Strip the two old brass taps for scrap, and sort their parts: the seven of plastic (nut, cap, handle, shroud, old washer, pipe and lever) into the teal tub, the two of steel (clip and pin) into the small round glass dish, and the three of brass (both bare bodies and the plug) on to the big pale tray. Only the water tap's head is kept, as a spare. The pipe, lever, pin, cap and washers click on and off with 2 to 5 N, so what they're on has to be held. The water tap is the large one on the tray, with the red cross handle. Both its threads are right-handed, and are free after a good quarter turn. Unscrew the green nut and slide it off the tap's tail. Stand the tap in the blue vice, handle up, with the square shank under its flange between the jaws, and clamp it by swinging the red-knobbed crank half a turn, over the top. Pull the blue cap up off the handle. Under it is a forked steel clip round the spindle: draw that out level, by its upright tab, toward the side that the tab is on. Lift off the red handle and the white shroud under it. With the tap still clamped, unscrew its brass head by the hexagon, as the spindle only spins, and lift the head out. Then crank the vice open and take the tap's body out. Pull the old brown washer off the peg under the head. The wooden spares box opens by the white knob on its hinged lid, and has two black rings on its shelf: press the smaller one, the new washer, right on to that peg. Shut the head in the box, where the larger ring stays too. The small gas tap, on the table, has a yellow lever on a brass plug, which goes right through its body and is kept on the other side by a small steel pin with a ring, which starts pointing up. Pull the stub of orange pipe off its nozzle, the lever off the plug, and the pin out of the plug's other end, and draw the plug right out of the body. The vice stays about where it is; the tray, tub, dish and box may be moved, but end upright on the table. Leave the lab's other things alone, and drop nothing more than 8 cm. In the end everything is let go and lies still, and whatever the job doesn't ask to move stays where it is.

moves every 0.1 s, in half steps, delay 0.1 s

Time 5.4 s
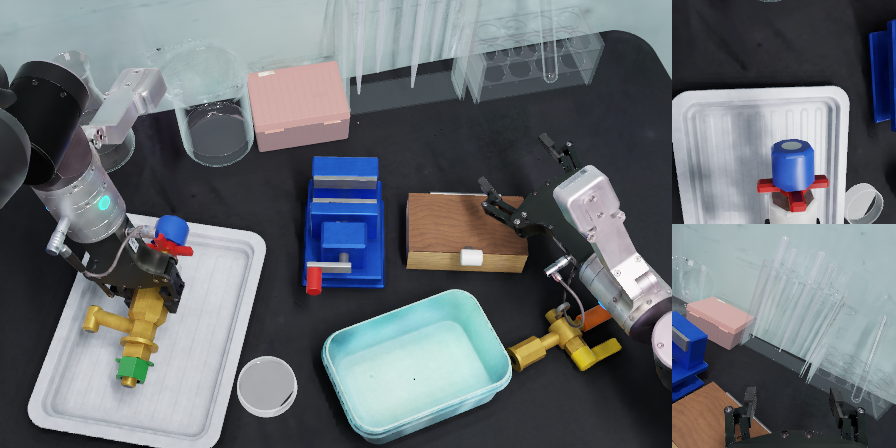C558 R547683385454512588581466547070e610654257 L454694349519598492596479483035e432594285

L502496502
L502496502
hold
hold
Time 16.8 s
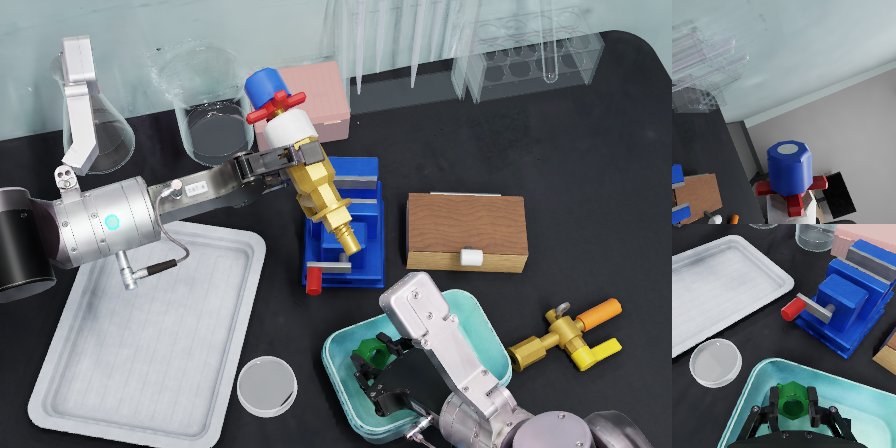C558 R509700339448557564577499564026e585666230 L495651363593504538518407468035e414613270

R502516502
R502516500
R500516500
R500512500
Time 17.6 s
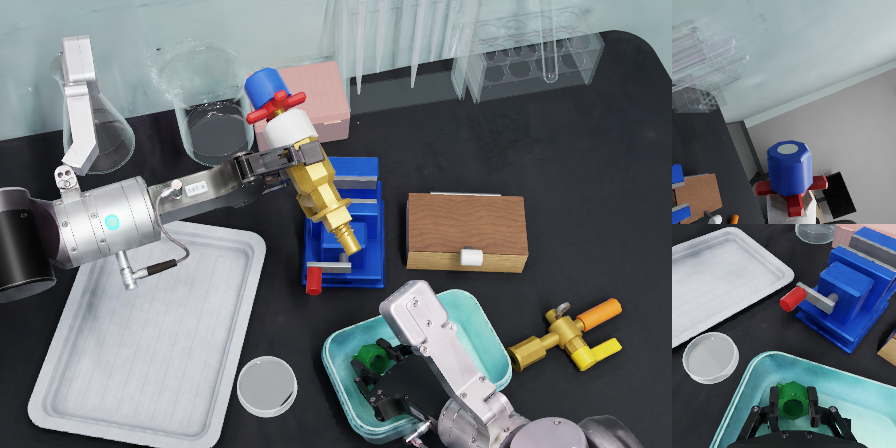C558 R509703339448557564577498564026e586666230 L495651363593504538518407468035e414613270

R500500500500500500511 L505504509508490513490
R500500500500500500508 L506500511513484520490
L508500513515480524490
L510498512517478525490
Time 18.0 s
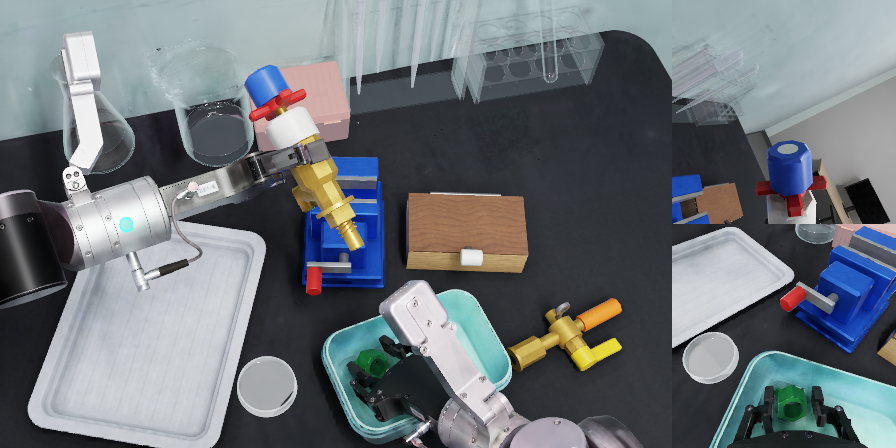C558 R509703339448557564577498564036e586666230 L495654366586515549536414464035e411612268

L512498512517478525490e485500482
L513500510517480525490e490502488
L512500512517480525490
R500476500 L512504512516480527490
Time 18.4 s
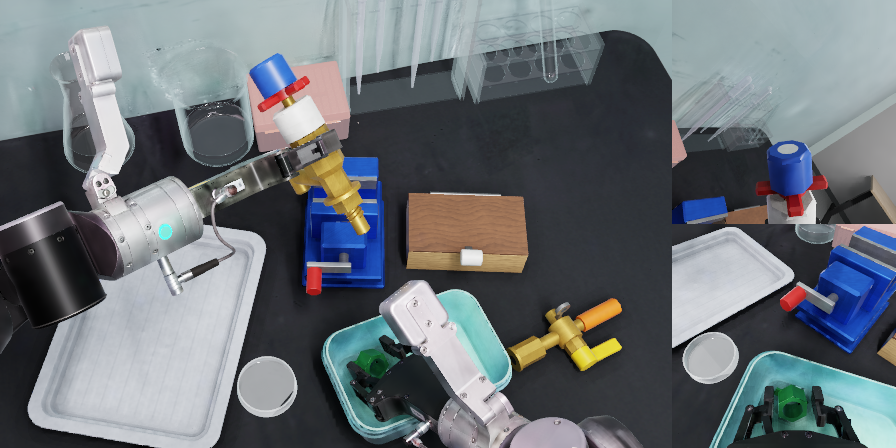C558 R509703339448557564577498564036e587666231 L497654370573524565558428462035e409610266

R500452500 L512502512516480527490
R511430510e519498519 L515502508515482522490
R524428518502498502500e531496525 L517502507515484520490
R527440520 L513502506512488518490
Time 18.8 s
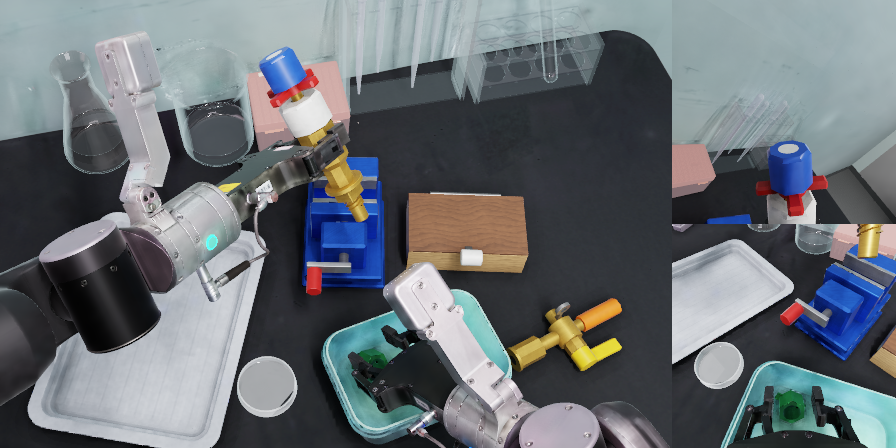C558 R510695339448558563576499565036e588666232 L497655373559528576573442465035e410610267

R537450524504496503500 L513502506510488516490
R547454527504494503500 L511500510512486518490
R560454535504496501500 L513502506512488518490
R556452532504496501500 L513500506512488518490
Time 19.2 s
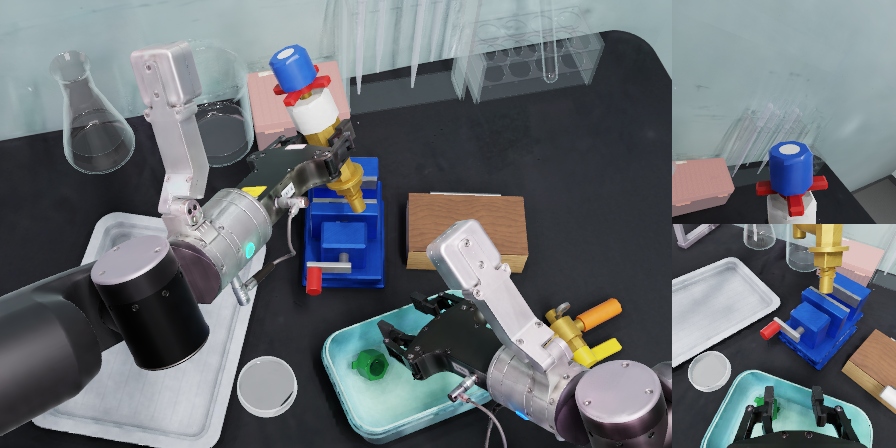C558 R518684344444556561574500568036e596664237 L498656375545529584584456470035e414610271

R558452535504496501500 L511502508512486518490
R556452532504496503500 L513500508512486518490
R558452533504496503500 L515500508513486518490
R558452533504494501500 L513500510513486518490e533514521
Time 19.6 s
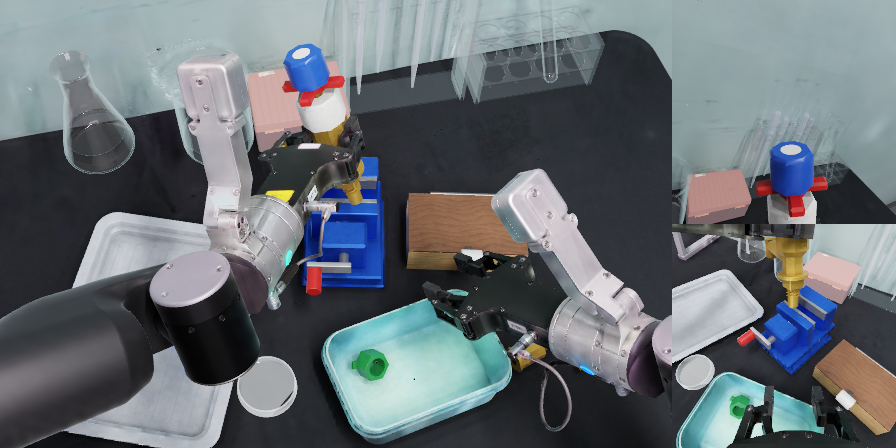C558 R529675349440554560571501570036e603661243 L500657377531527591593470477035e419610275

R558454535504496501500 L511502510512488518490e534516519
R558454535504496501500 L509506509512486518490
R556456532504496503500 L508504511511484520490
R554458532504496501500 L511506508510486518490
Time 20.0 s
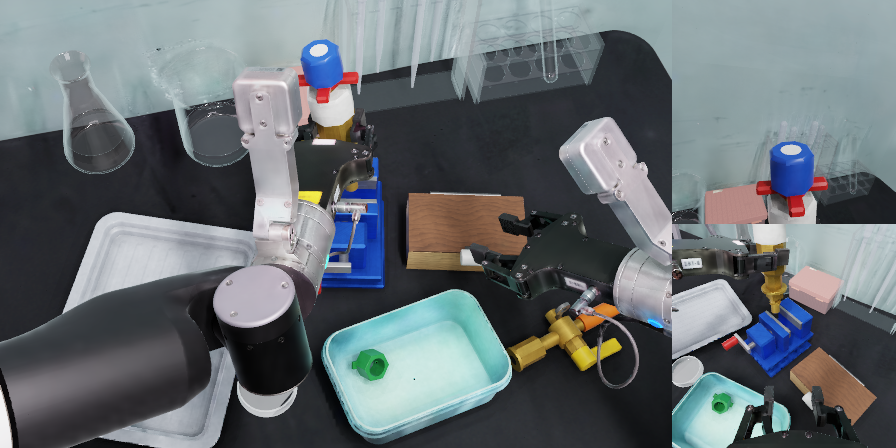C558 R539666355437551558568501574036e610657247 L500658380518523596598485486035e426612279

R534474519e528478516 L510502503506494511490
R528476516502498500500 L505502505508492511490
R526480514 L501504510510488516490
R530478519502498500500 L507506507510490514490
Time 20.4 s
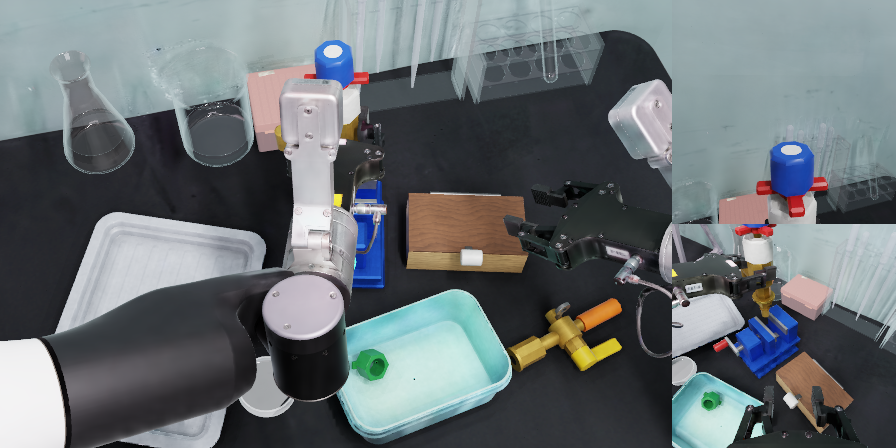C558 R545662359435551557566500575036e615653251 L501658381509519598600494492035e432613282

R521482511 L508506503507494509490
R513490508 L502512502503496505490
R504496503 L500516500
L498518500
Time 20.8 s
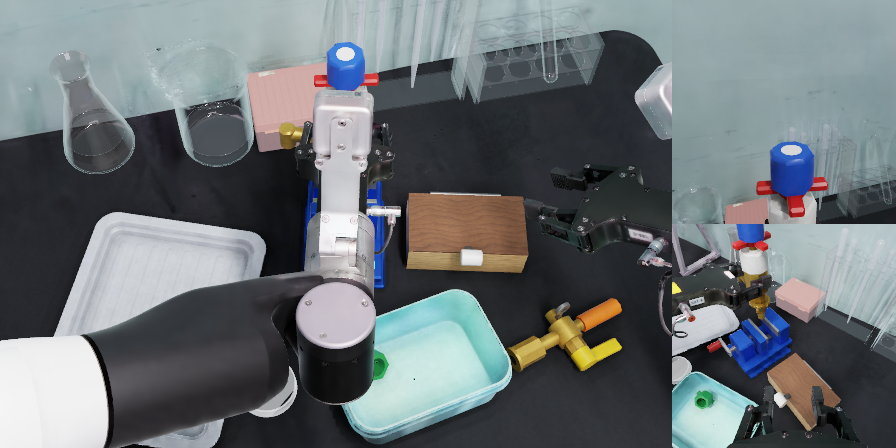C558 R547660360435550557566500575036e616651252 L502660382505517598600498495035e437615284

L500518500501498504490
L500516500
L502516498
L500512500
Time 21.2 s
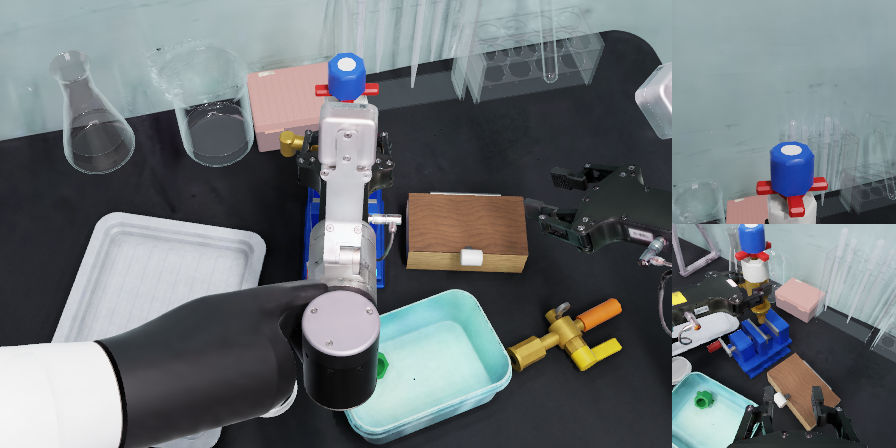C558 R547660360435550557566500575036e616651252 L502663382504517599600500496035e439616284

L500506500
hold
hold
hold
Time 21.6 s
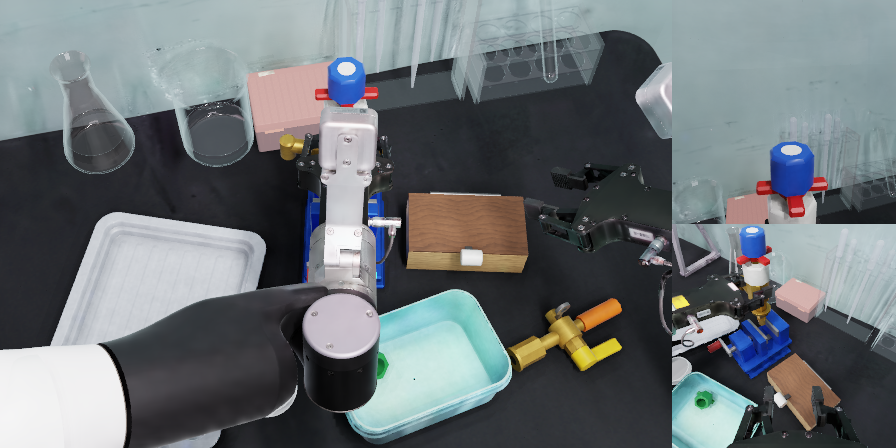C558 R547659360435550557566500575036e616651252 L502664382504517599600500496035e439617284

hold
hold
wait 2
L498508498
L498518498502500498490
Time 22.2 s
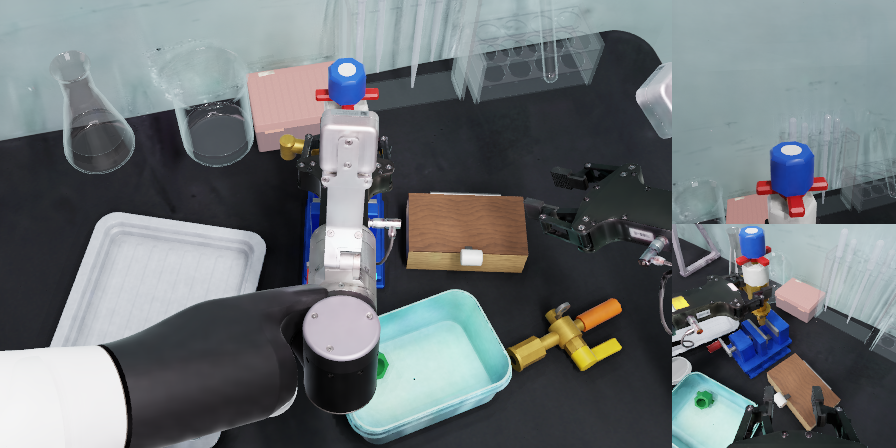C558 R547659360435550557566500575036e616651252 L502664382504516599600500496035e439618284

L500516498
L500516498
L502514500
L500516500
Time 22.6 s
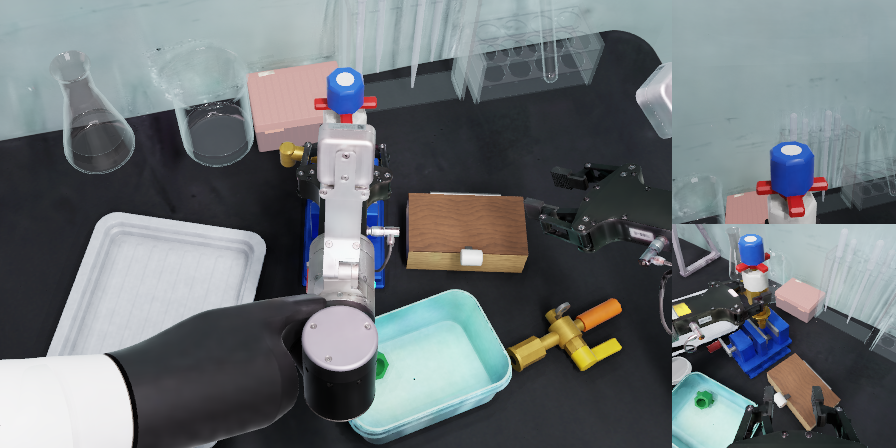C558 R547659360435550557566500575036e616651252 L502667382504515599600499496035e440619283

L502514500
L502514500
L500516500
L500512498
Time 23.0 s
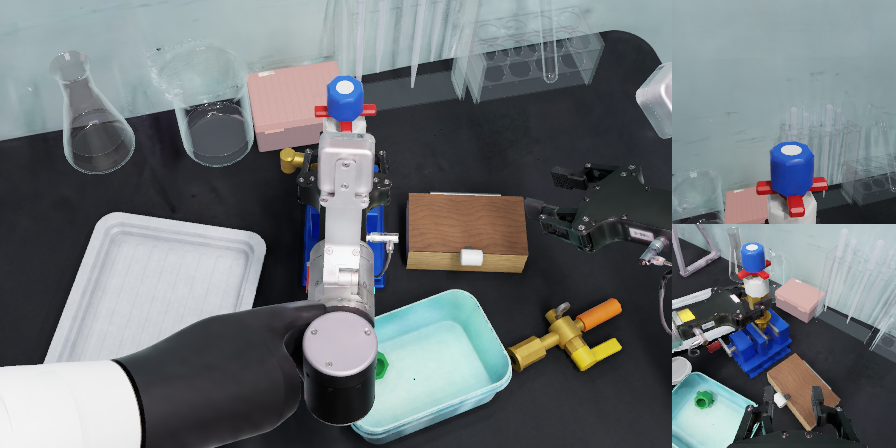C558 R547659360435550557566500575036e616651252 L502670382504515599600499496035e441621283

L500504500
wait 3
L502502500
L502506500
L500510500
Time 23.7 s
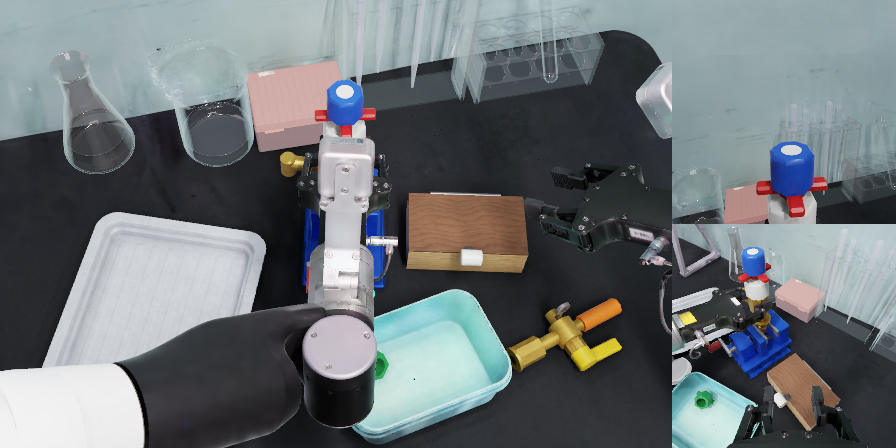C558 R547659360435550557566500575036e616651252 L502671382504515599600499496035e442622283

L500510500
L500512500
L502516498
L500512498
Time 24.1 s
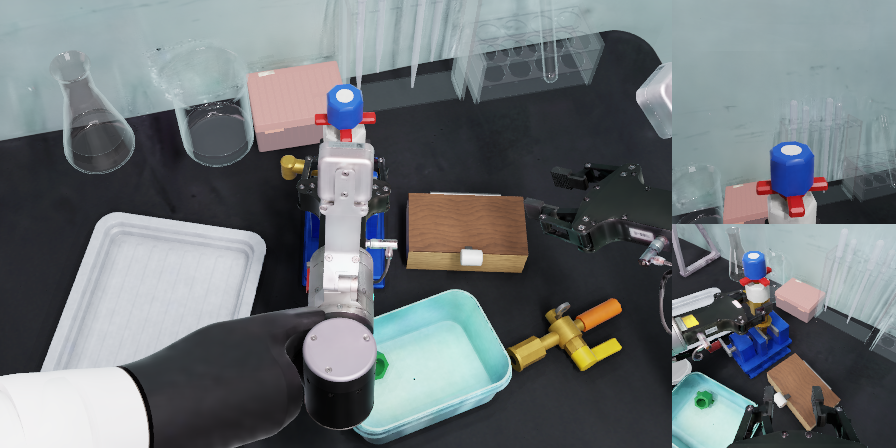C558 R547659360435550557566500575036e616651252 L502673382504515599600499496035e442623283

L500512498
L500512500
L500512500
L500506498
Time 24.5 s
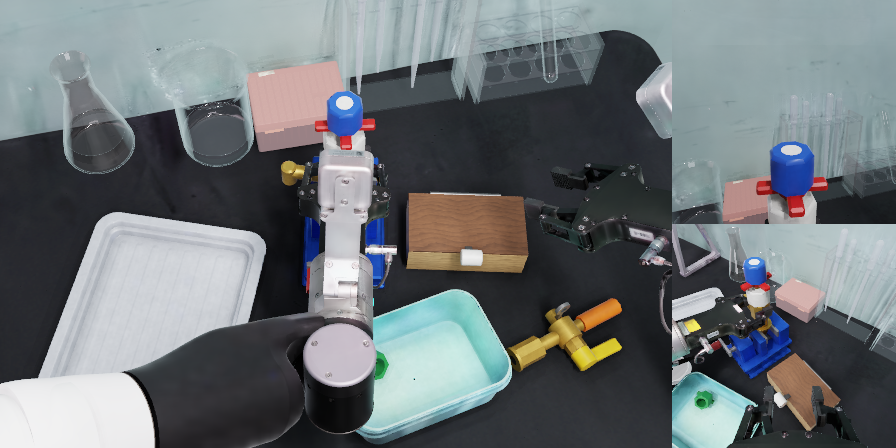C558 R547659360435550557566500575036e616651252 L502675382504515599600499496035e443624282

L500504498
L500502498
L500502500
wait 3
L500502498498500500520
L500502498498500500520
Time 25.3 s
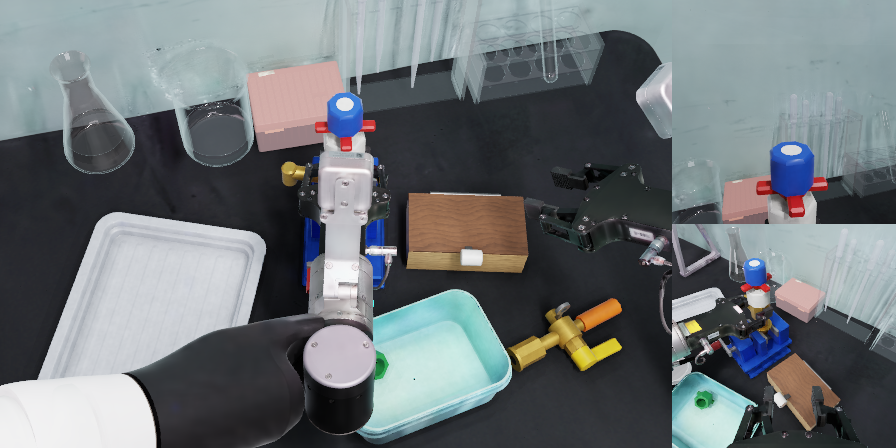C558 R547659360435550557566500575036e616651252 L502675382504515599600499496037e443624282

L500504498500500500516
L498506498
L498506498
hold
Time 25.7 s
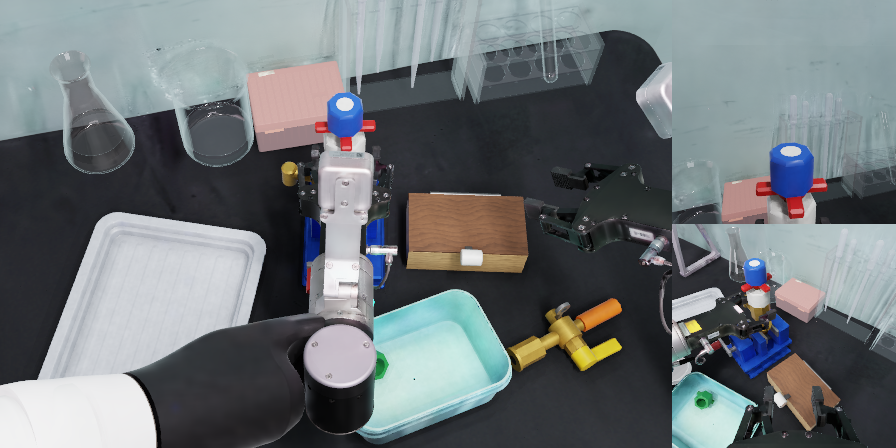C558 R547659360435550557566500575036e616651252 L502675382504514599600499496053e443624282

hold
L500500476
L497496451
L493502434490500499477
L488510431482500499477
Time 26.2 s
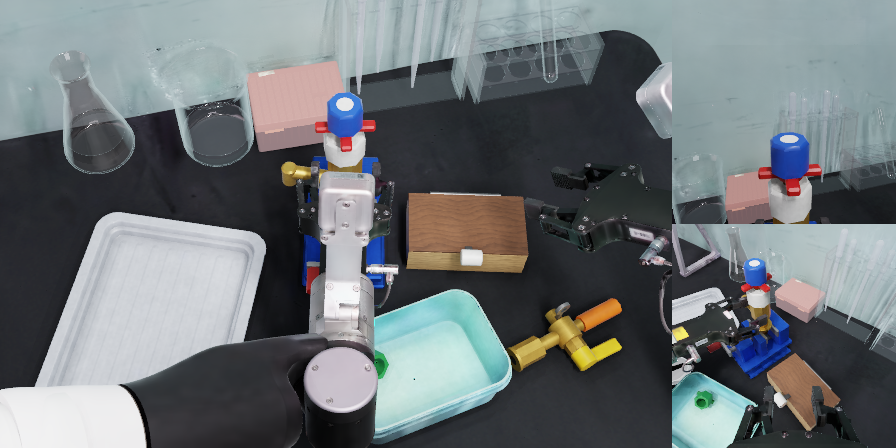C558 R547659360435550557566500575036e616651252 L502676374503518598600499497047e439624281

L488510444484500500484
L484518447480502499500e456498481
L480526442472502498500e451498477
L481522453476498497500
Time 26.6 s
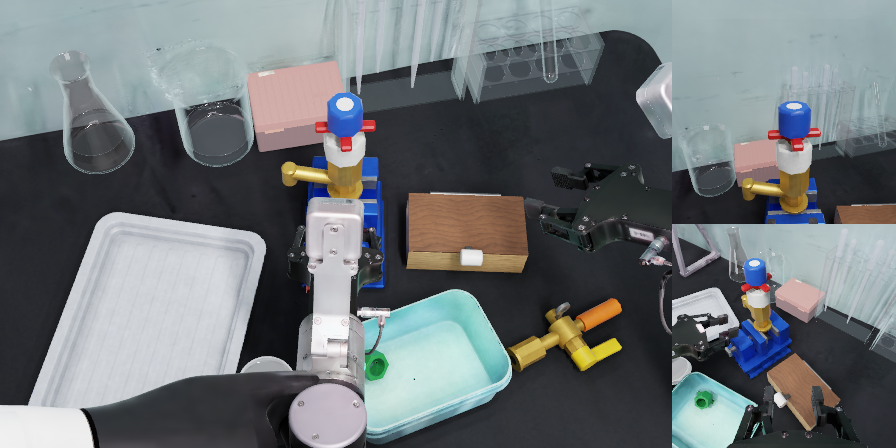C558 R547659360435550557566500575036e616651252 L499679363504531595600499496031e432622279

L486516459480500497500
L487516462482500499500
L487512468484500500500
L492510475488500500500
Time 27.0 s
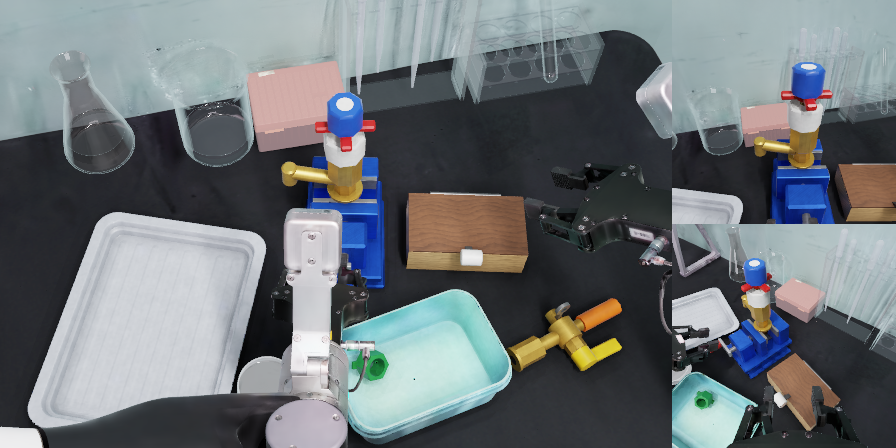C558 R547659360435550557566500575036e616651252 L496684354504545589600497497031e426621276

L492504485492500499500
L494504487492500499500
L494502489494500499500
L496502489494500499500
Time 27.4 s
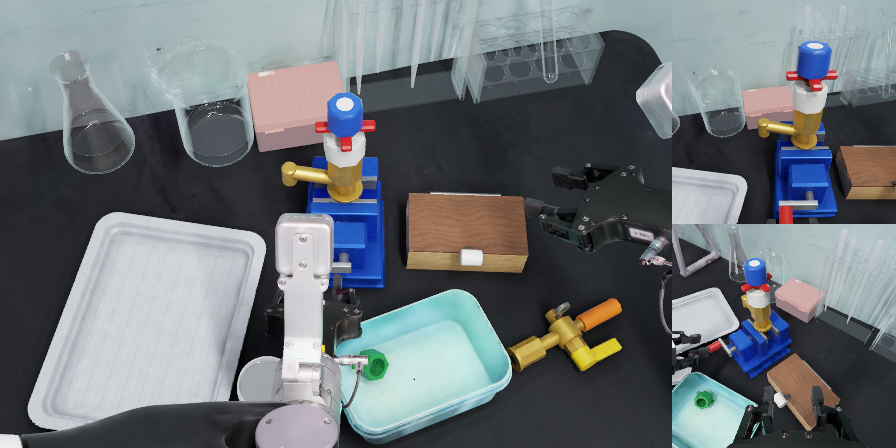C558 R547659360435550557566500575036e616651252 L495687350505552586600496497031e424620275

L496502489
L495502491496500499500
L494504489494500499500
L495502491
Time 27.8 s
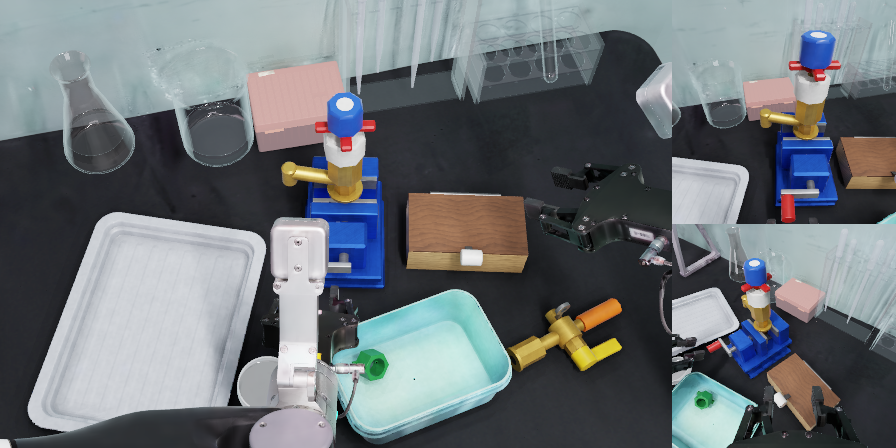C558 R547659360435550557566500575036e616651252 L494688348505555584600496497031e422619274

L498496498
L500496502
L498496502
L497496504
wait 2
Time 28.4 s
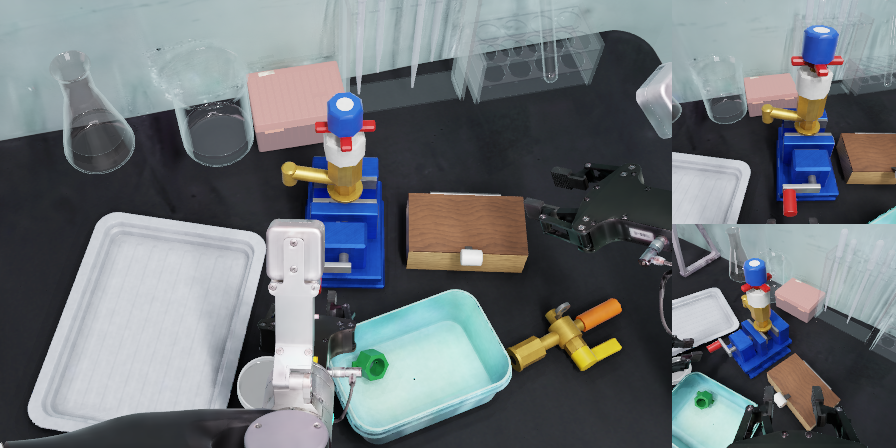C558 R547659360435550557566500575036e616651252 L494688347505555583600496497031e422619274

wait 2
L500508514
L500518526
L501524533498498502500
L504526531
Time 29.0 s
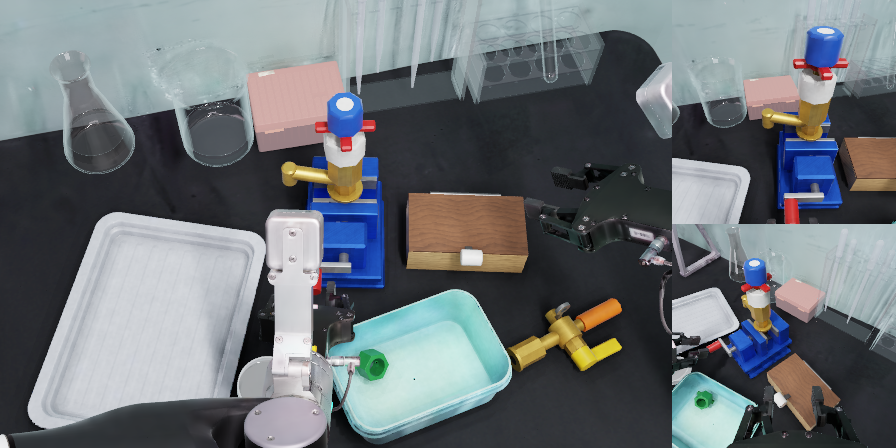C558 R547659360435550557566500575036e616651252 L493690351505555583600496497031e423620274

L506522529
L502522525
L502514512500500500475
L501506504500500500475
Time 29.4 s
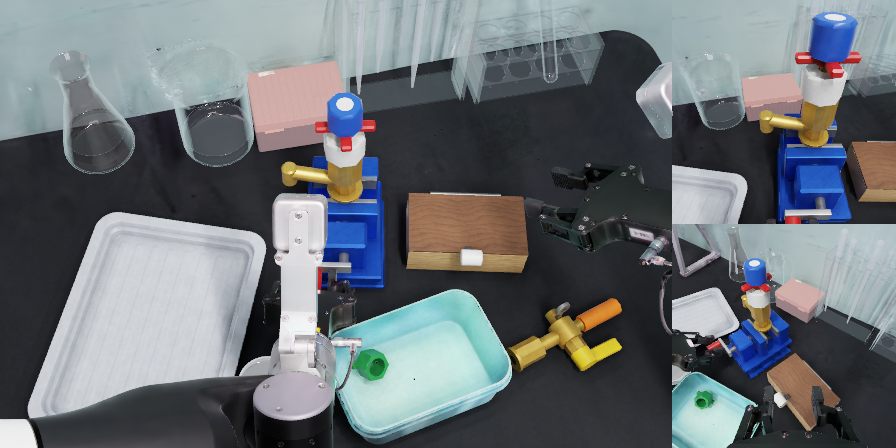C558 R547659360435550557566500575036e616651252 L494694357504556583600496498022e426621276

L504504499500500500484
L500504500500500500492
L500504500500500500492
L500504498500500500492
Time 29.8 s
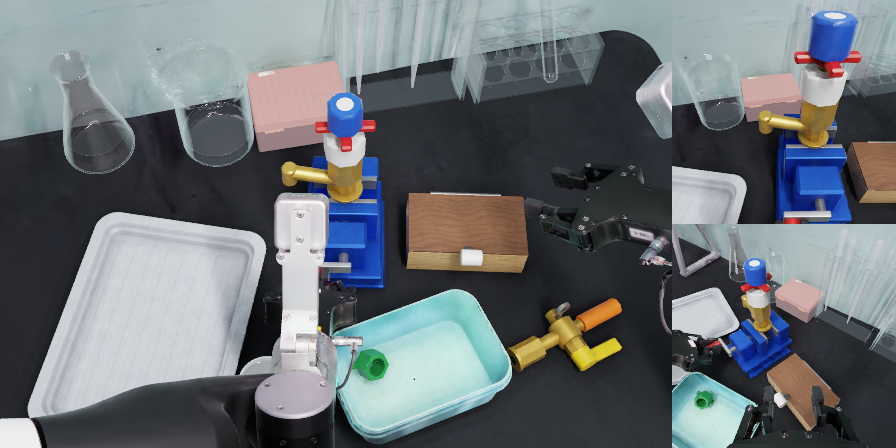C558 R547659360435550557566500575036e616651252 L494694357504556583600496497015e426621276

L502492498
L504480499
L512474500
L516474498
L522478499
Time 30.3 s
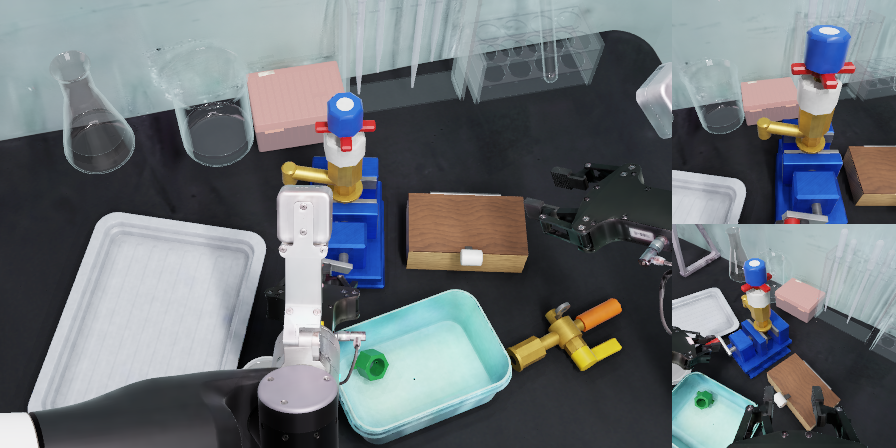C558 R547659360435550557566500575036e616651252 L495690356504556583600497498015e427620277

L529480498
L533486499
L536488499
L539496498
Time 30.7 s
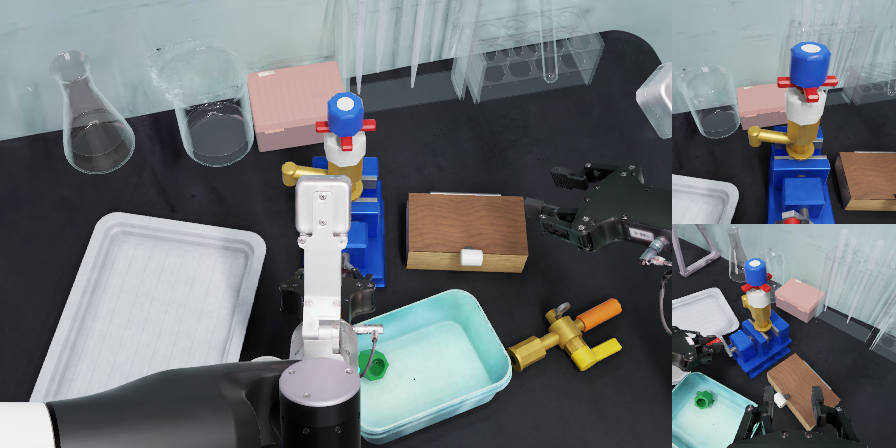C558 R547659360435550557566500575036e616651252 L500686356503556583600497498015e430620279

L537506497
L531514498
L529520498
L514516498
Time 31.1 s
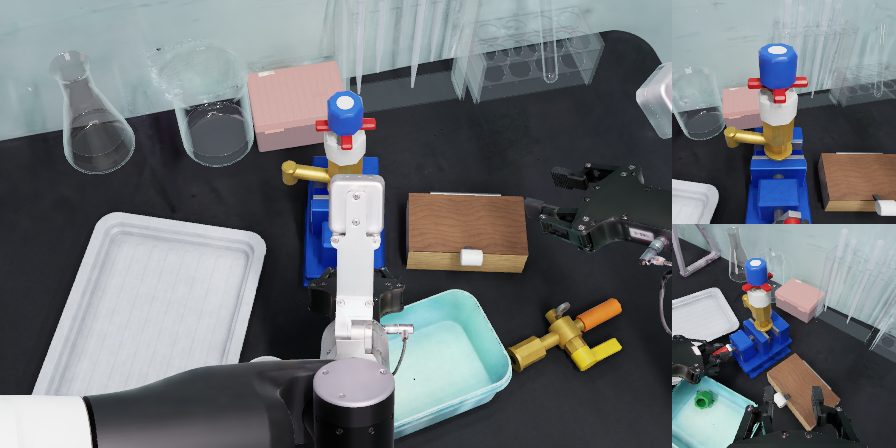C558 R547659360435550557566500575036e616651252 L506687356504555583600496497015e434621280

L510516497
L508520497
L508522497
L504516499
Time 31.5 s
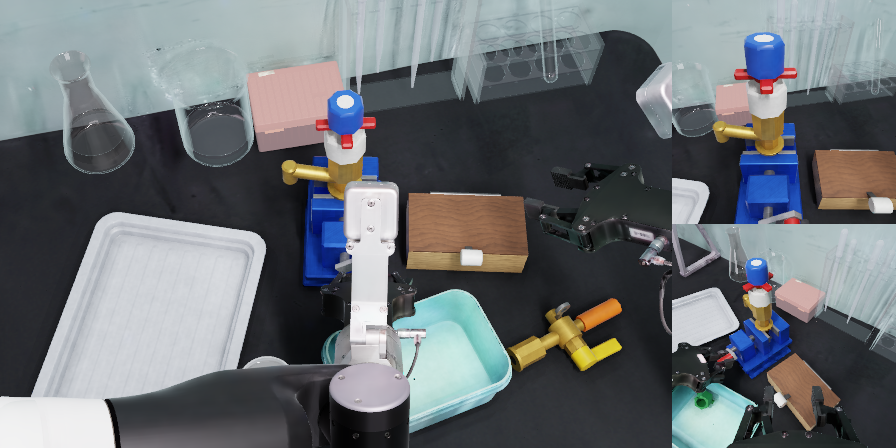C558 R547659360435550557566500575036e616651252 L508690356504555583600496497015e436623281

L502516498
L502518498
L502522498
L500522498
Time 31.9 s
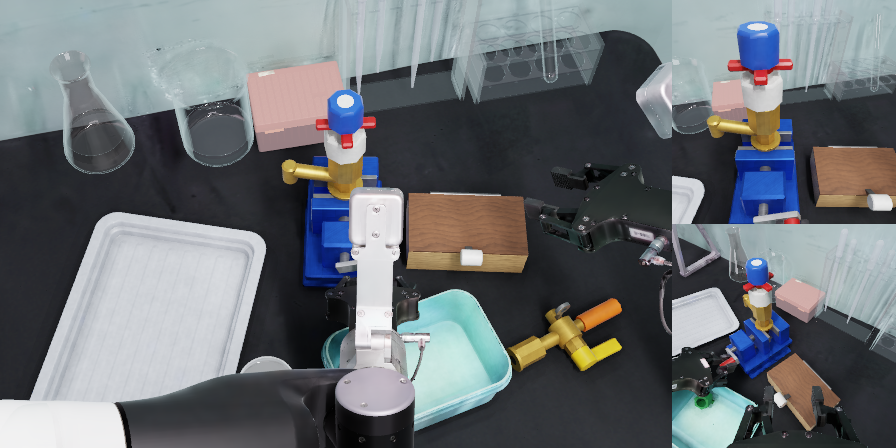C558 R547659360435550557566500575036e616651252 L509692356505555583600496497015e438624281

L498514498
L498508498
L498506498
L498506498
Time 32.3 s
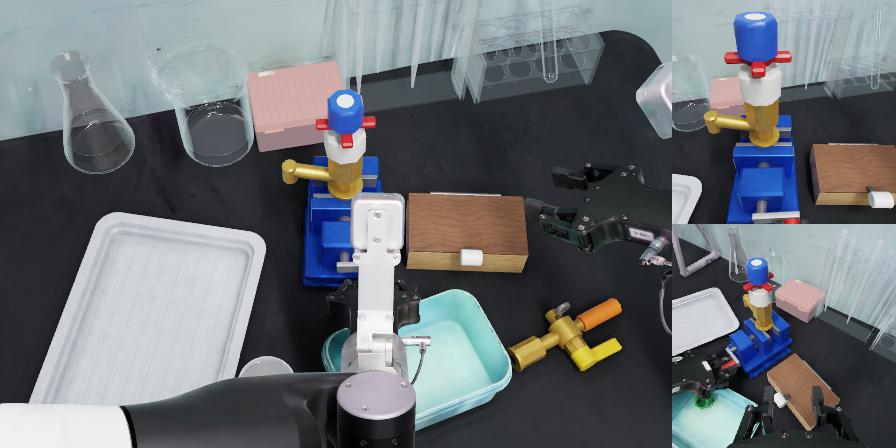C558 R547659360435550557566500575036e616652252 L509693356505555583600496497015e438625280

L498506498
L498506498
L498506498
L498504498
L498504498
hold
R478498509502500502514 L498502498498500500516
R459494518503500505514 L498502498498500500516
R438492525505498507509 L500500500500500500513
R431490530505498507500 L504496501
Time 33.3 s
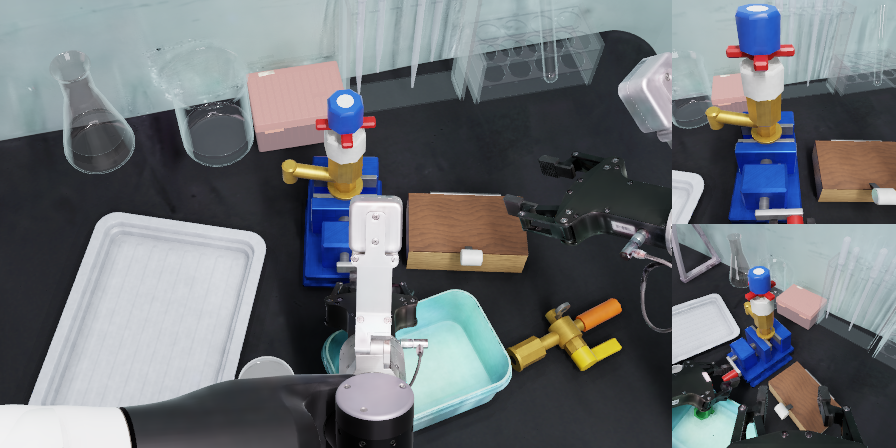C558 R541659363434547558566500575049e612653256 L509694356504556583600496498029e438625280

R435490527505496507500 L504498501
R437488527505496507500
R435490529505498507500
R433488527505498507500
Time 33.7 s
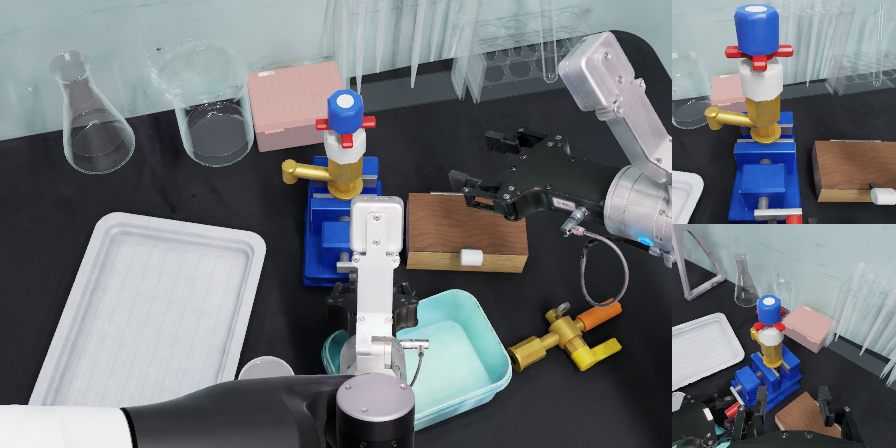C558 R530657368431543558564500576049e606655261 L509694356504556583600496498029e438625280

R433488527505498507500
R431488528505498507500
R436490525505498507500
R442492524505498507500 L496478487
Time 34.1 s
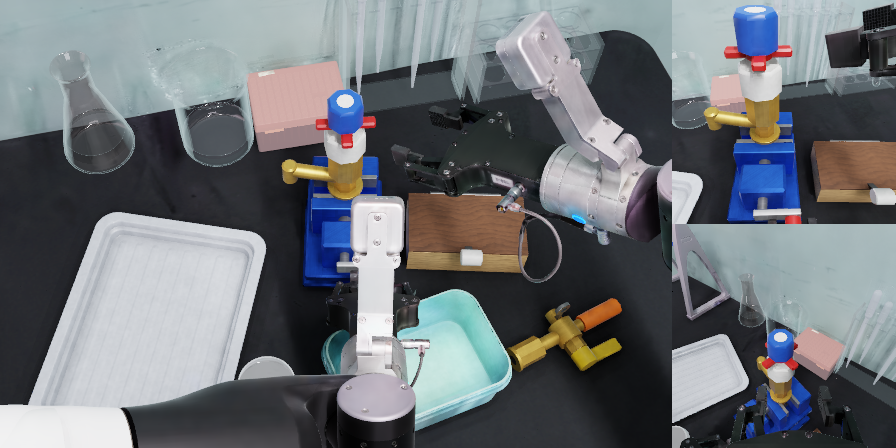C558 R516654374428537559564499577049e596657268 L509694356504556583600496497029e437624280

R446492522503498507500 L494456473
R466496513 L476444472502508500500
R485496504 L459444478502514500500
L445448486502514500500
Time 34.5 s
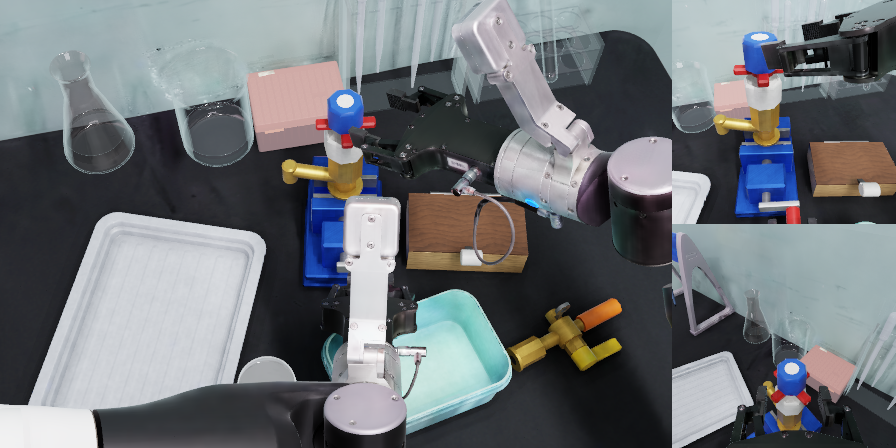C558 R510653377427534559563500578049e591657271 L505685351509555583600496492029e430619278

L445450488504514501500
L439452489504516503500
L435454490504516503500
L454468497502510502500
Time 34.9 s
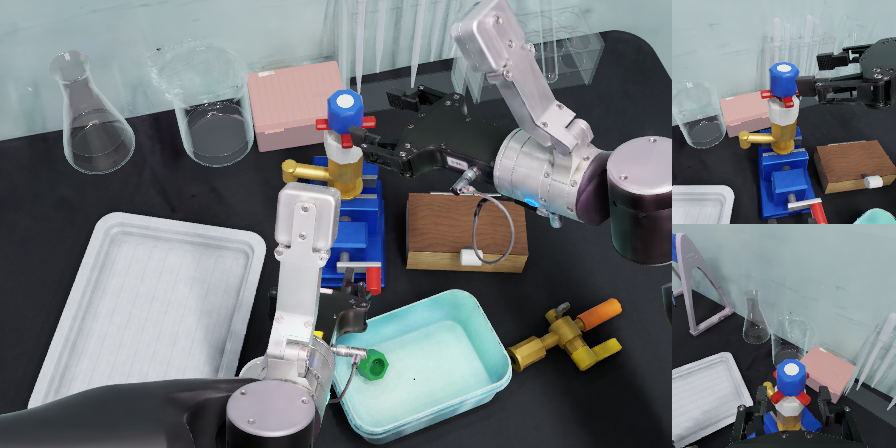C558 R509653377427534559563500578049e591657271 L495675348519554582598497480029e415610271

L454470495502510502500
L449462488502514500500
L430454492504514501500
L454468495504510503500
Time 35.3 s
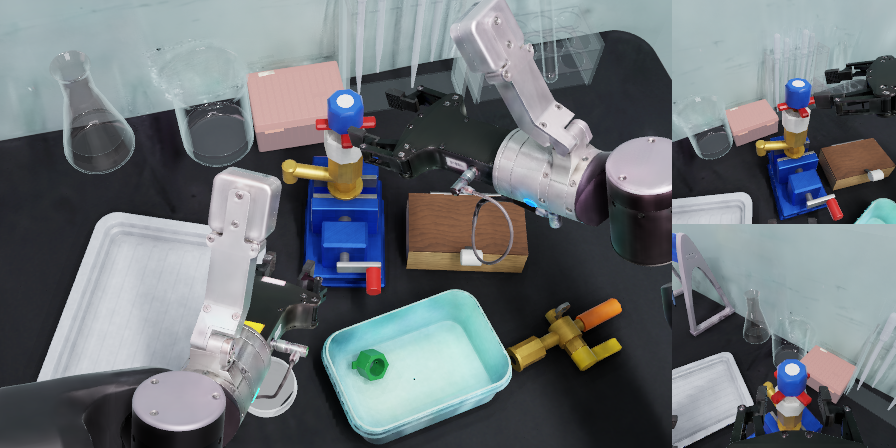C558 R509653377427534559563500578049e591657271 L486669346527552581595497470029e405603262

L454470495502508502500
L459468490502512500500
L448464496504510501500
L460474494502508502500
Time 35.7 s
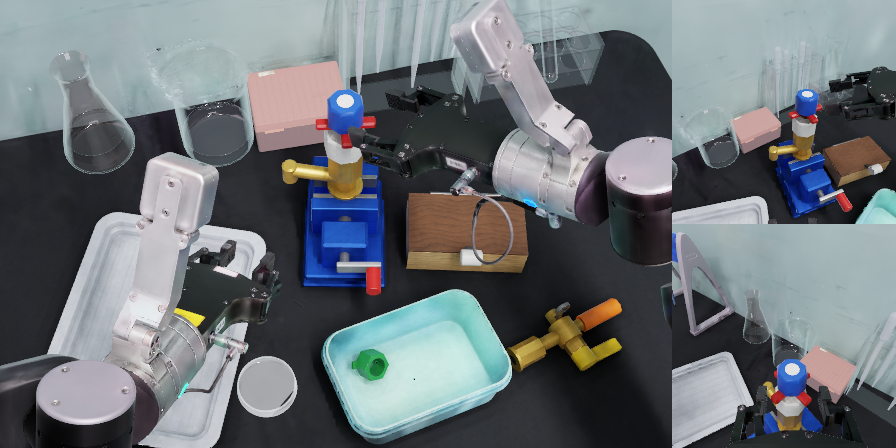C558 R509653377427534559563500578049e591657271 L479663345532551579593498463029e399598253

L468480497502504502500
L476486497502506500500e487500466
L476492497e487502468
L476496497500504500500
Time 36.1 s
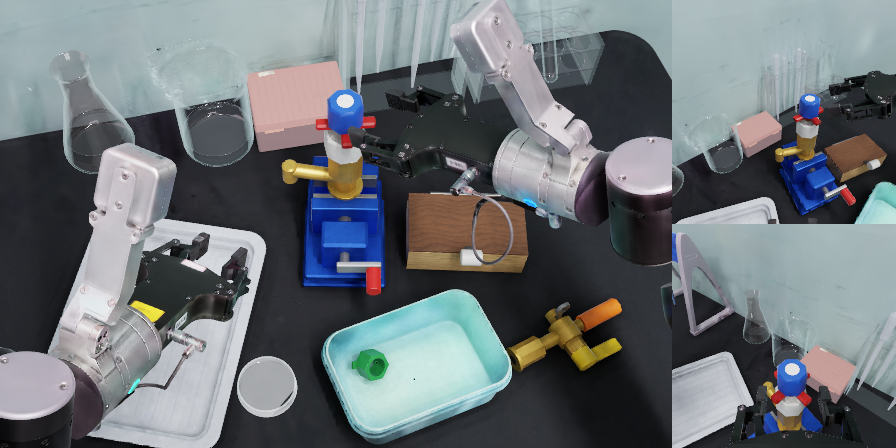C558 R509653377427534559563500578049e591657271 L474660344536551578591499458029e395596245

L480498497
L478496501502502500500
L480496499500504500500
L478496499
